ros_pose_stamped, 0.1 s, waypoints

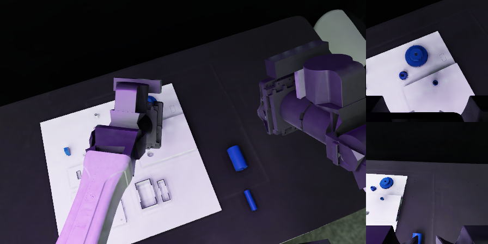R 340 -248 230, 76 1 -65, 1 -100 0, 28. L 444 -14 95, 50 -29 -81, -48 -88 2, 39. Camera 157 10 761, 39 -16 -91, -40 -92 -1
right_pose: {position: {x: 0.3395, y: -0.2482, z: 0.2302}, orientation: {x: -0.907, y: -0.001, z: -0.420, w: 0.003}}
right_gripper: {position: 0.0280}
left_pose: {position: {x: 0.4436, y: -0.0143, z: 0.0946}, orientation: {x: 0.924, y: -0.231, z: 0.294, w: 0.084}}
left_gripper: {position: 0.0388}

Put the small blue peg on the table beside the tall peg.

right_pose: {position: {x: 0.3389, y: -0.2480, z: 0.2302}, orientation: {x: -0.907, y: 0.000, z: -0.420, w: 0.002}}
left_pose: {position: {x: 0.4687, y: -0.0440, z: 0.0795}, orientation: {x: 0.919, y: -0.256, z: 0.288, w: 0.082}}
left_gripper: {position: 0.0383}
